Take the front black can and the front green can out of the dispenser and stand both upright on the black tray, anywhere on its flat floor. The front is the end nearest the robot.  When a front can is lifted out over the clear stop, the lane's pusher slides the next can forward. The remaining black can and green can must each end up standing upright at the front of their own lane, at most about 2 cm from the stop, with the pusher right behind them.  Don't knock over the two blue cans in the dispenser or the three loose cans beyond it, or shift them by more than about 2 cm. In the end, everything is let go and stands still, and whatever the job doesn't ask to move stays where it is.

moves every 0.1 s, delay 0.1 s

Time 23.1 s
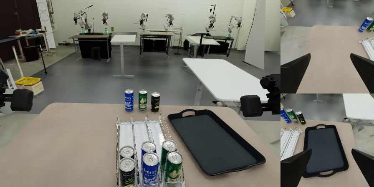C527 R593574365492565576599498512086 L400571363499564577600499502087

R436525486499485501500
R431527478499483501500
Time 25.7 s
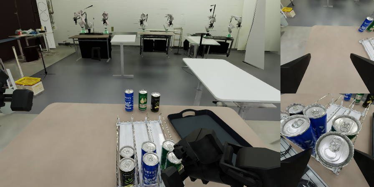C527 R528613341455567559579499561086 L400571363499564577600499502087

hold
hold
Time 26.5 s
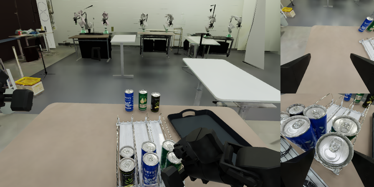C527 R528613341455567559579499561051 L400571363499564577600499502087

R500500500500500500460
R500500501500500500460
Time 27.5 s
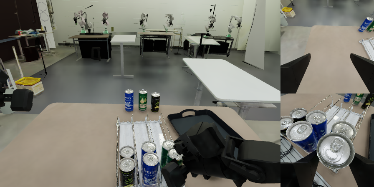C527 R529607341455568558579499561048 L400571363499564577600499502087

R499482500
R499485500
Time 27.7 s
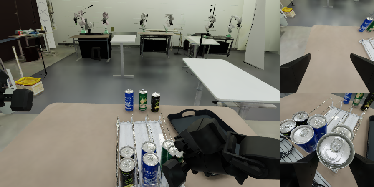C527 R529604340455568558579499561048 L400571363499564577600499502087

R499485499
R500484496
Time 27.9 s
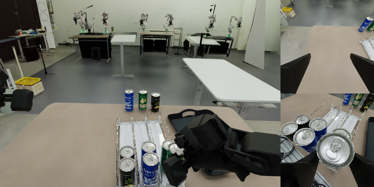C527 R528602340455568558579499562048 L400571363499564577600499502087

R500486496
R501488494
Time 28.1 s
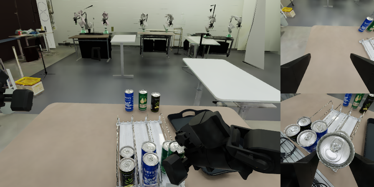C527 R529599339455568558579499562048 L400571363499564577600499502087

R503488493
R503486491
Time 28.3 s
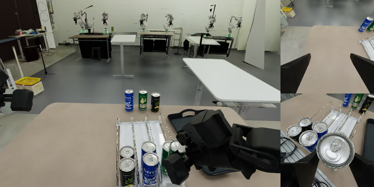C527 R529598338455568559579499562048 L400571363499564577600499502087

R503486490
R503486490
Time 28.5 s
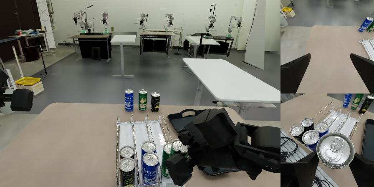C527 R530596336455568558579499562048 L400571363499564577600499502087

R503490494
R506490497
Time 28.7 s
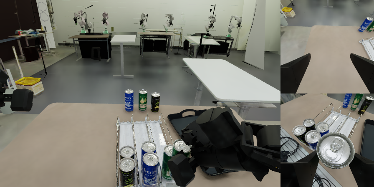C527 R530594335455568559579499562048 L400571363499564577600499502087

R510490499
R512489499
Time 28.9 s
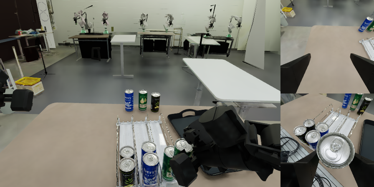C527 R533592334455567559579499561048 L400571363499564577600499502087

R512490498
R511489498
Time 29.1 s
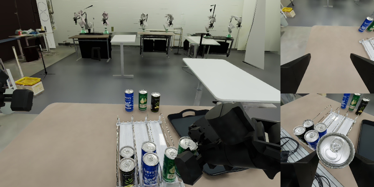C527 R535590334455567559579499561048 L400571363499564577600499502087

R511490499
R511490499
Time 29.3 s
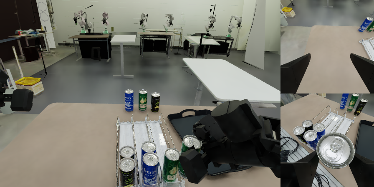C527 R537589334455567559579499561048 L400571363499564577600499502087

R512490498
R512489498
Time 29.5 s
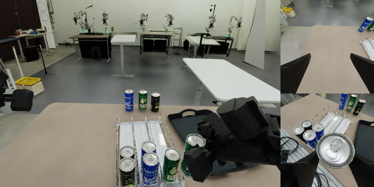C527 R540587333455567559579499561048 L400571363499564577600499502087

R512490498
R512490498
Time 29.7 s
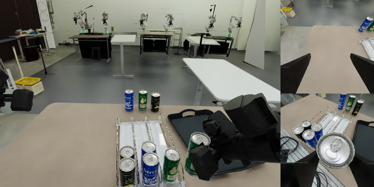C527 R542585333455567559579499561048 L400571363499564577600499502087

R511490498
R506493499
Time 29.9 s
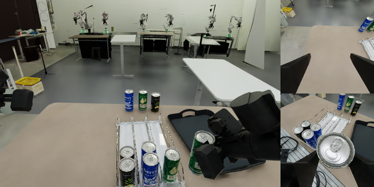C527 R545584333455567559579499561048 L400571363499564576600499502087

R502497500
R499498499
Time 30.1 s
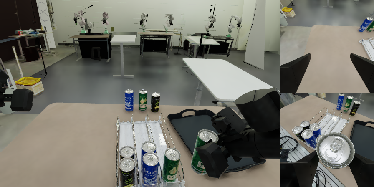C527 R545583333455567559579499561048 L400571363499564576600499502087

R499498499
R499498500
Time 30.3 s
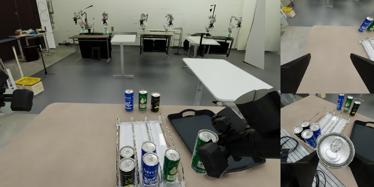C527 R545583333455567559579499561048 L400571363499564576600499502087

R500498500
hold
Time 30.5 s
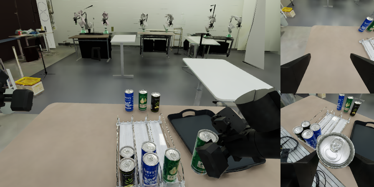C527 R545583333455567559579499561048 L400571363499564576600499502087

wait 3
R499501506
R498504520500503500490
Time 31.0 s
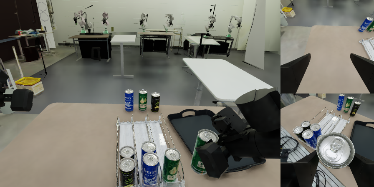C527 R545583333455567559579500561048 L400571363499564576600499502087

R498509539499505500490
R501516557499507499490
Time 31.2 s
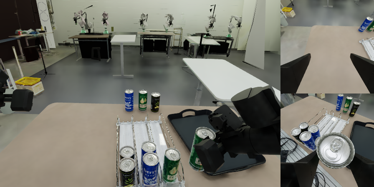C527 R545584340457567561582500558048 L400571363499564576600499502087

R508522572499508499490
R519528582500510500490
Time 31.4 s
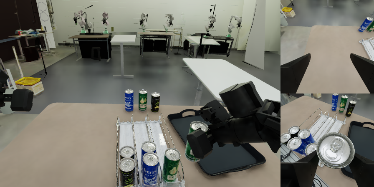C527 R545588350460568562584500555048 L400571363499564576600499502087

R531533586500510501490
R542537583500510500490
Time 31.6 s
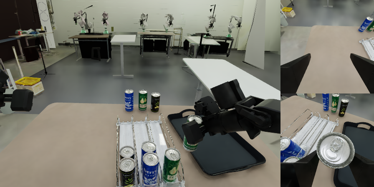C527 R550594367465568564588500548048 L400571363499564576600499502087

R549538574501509500490
R549535561501507500490
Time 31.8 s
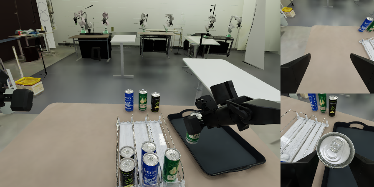C527 R562604387471568567592500540048 L400571363499564576600499502087

R542529544501505501490
R527518525501503501490
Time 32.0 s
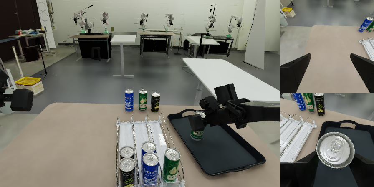C527 R569609395473568568593500537048 L400571363499564576600499502087

R510507509
R501501502
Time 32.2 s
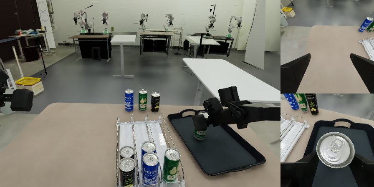C527 R574612399474567569594501535048 L400571363499564576600499502087

R498499500
hold
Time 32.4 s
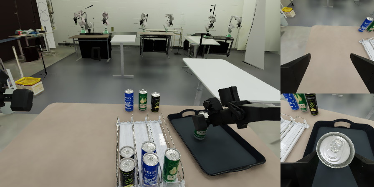C527 R573612399473567569594501535048 L400571363499564576600499502087

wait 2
R500506500
R500512500
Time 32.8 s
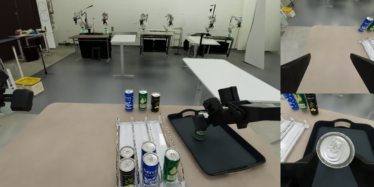C527 R573612399473567569594501535048 L400571363499564576600499502087

R499511500
R499508500
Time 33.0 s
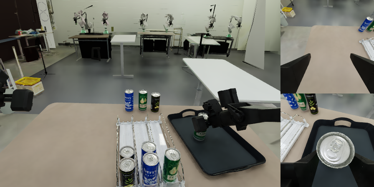C527 R573614399473567570593501535048 L400571363499564576600499502087

R499505499
R499504499
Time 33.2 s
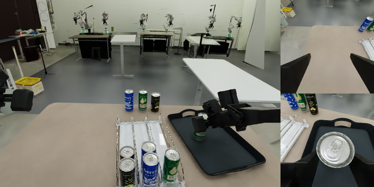C527 R573614400473566570593501535048 L400571363499564576600499502087

R500504499499500500515
R500504499499500500515
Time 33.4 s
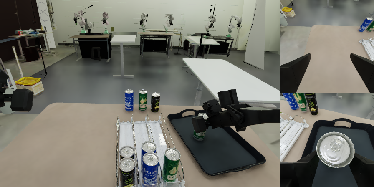C527 R573614400473566570593501535048 L400571363499564576600499502087

R500504499499500499514
R499503498
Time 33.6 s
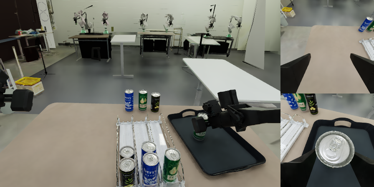C527 R573615399473567569593501536063 L400571363499564576600499502087

hold
hold
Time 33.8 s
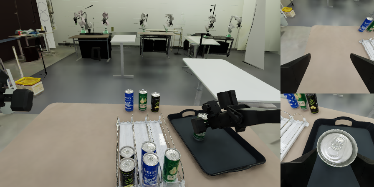C527 R573616399473567569593501536061 L400571363499564576600499502087

hold
hold
R502496497500500500525
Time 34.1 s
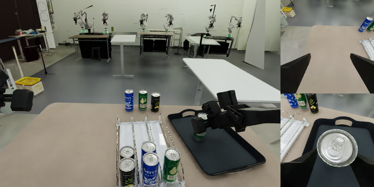C527 R573616399473567569593501536061 L400571363499564576600499502087

R503491493500500500525
R504489490500500500513
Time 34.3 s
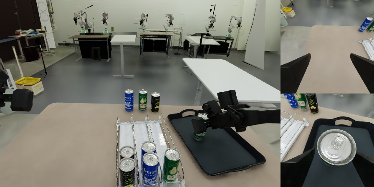C527 R573614398473567569593500535089 L400571363499564576600499502087

R503489489
R503490490
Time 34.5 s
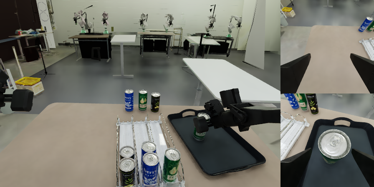C527 R574612396474567569594500535087 L400571363499564576600499502087

R502491492
R502491492
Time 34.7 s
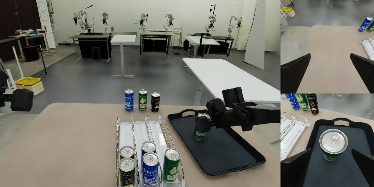C527 R575610394474567569594500535086 L400571363499564576600499502087

R503491491
R503490490
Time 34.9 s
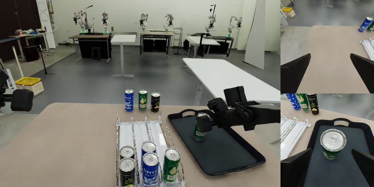C527 R575608393473567569594500535086 L400571363499564576600499502087

R504489490
R504489490
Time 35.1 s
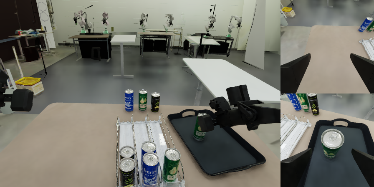C527 R576606391473567569594500535086 L400571363499564576600499502087

R502492491
R501496495
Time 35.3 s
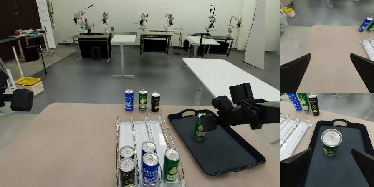C527 R577604389474567569594500535086 L400571363499564576600499502087

hold
hold
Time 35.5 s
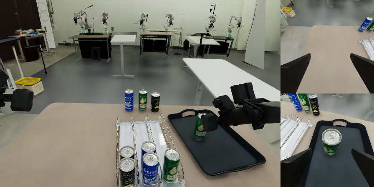C527 R577604389474567569594500535086 L400571363499564576600499502087

hold
L503501501
L511503502499502499500
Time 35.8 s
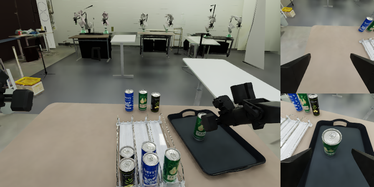C527 R577604389473567569594501535086 L400571363499564576600499502087

L523508503497504498500
L535511504495506498500
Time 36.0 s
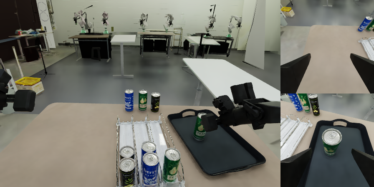C527 R577604389473567569594501535086 L404573364501566575600498500087

L547514503494507498500
L555516500493508498500
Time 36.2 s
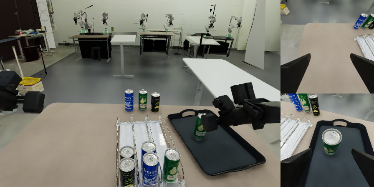C527 R577604389473567569594501535086 L413575365506569572600497495087

L562518495493509498500
L568520490492510499500
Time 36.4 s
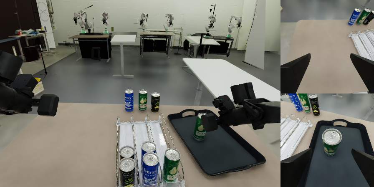C527 R577604389473567569593500535086 L425579364511572568599496489087

L572521483493510501500
L573520476493511502500
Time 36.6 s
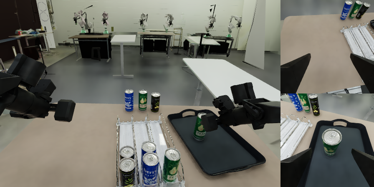C527 R577604389473567569593500535086 L436582362514575565599495484087

L572521469494511502500
L568520463495510502500
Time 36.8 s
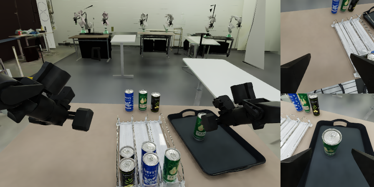C527 R577604389473567569593500535086 L454588355519579559597496474087

L562519458496510503500
L556517456497510504500
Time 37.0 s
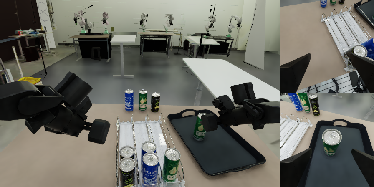C527 R577604389473567569593500535086 L464591349520580556595497470087

L549516456498509503500
L539514459499507503500
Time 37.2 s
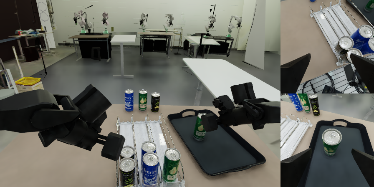C527 R577604389473567569593500535086 L477595337522582552592500461087

L530511465500506502500
L521508473500505502500
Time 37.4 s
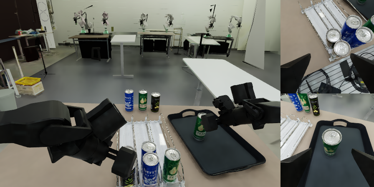C527 R577604389473567569593500535086 L483597330523583551590502457087

L512505484
L505501494
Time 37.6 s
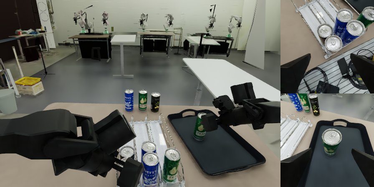C527 R577604389473567569593500535086 L486599326523583551589503455087

hold
hold
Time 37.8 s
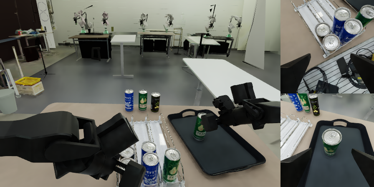C527 R577604389473567569593500535086 L487599326523583551589503455087

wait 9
L505510507
L514532521498500501500
